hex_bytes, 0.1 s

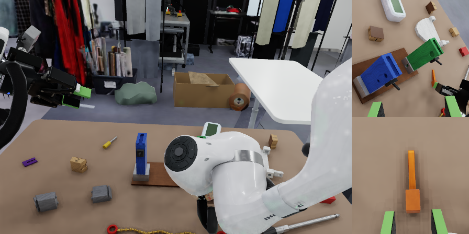R 161 548 501, 40 80 44, 74 0 -67, 38. L -216 272 551, 78 48 40, 62 -66 -42, 60. Camera 593, 3 49 87, 100 -6 0

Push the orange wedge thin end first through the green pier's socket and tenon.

8037FF84580080080090E8008008008008008004FB
